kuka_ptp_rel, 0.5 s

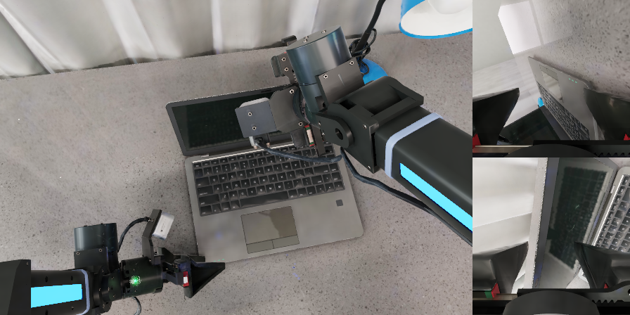R joints 18 121 87 -22 5 -83, 505 -102 187, 55 8 -83, -82 -15 -56, 62. L joints -3 134 46 7 64 6, 280 75 54, 1 -91 -42, 25 41 -88, 83. Camera 246 34 752, 29 -6 -96, -19 -98 0

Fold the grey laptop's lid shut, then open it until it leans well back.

R: PTP_REL {A1 3.24, A2 -13.53, A3 -23.36, A4 13.60, A5 2.31, A6 2.40}
R: GRIP(43.9)
L: PTP_REL {A1 0.55, A2 0.95, A3 0.21, A4 0.14, A5 0.23, A6 0.96}
L: GRIP(83.8)
